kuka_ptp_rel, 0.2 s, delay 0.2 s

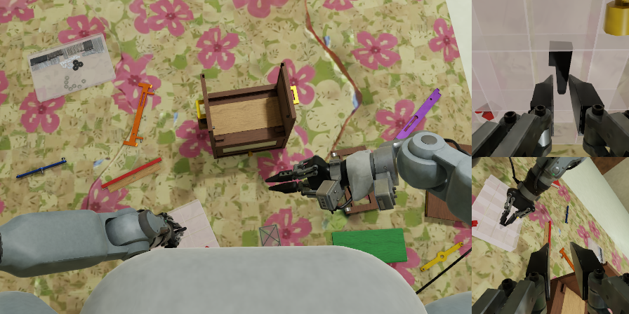R joints -35 22 -40 103 -16 44 -16, 275 -73 301, -3 91 -42, 60 36 72, 21. L joints 28 -40 75 -97 136 -30 11, 211 150 15, 11 -24 -96, 92 40 0, 14. Camera 97 6 1200, 26 0 -97, -2 -100 0

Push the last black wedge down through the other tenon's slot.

R: GRIP(20.3)
L: PTP_REL {A1 -0.02, A2 -0.01, A3 -0.07, A4 -0.06, A5 -0.07, A6 0.04, A7 0.21}
L: GRIP(0.0)
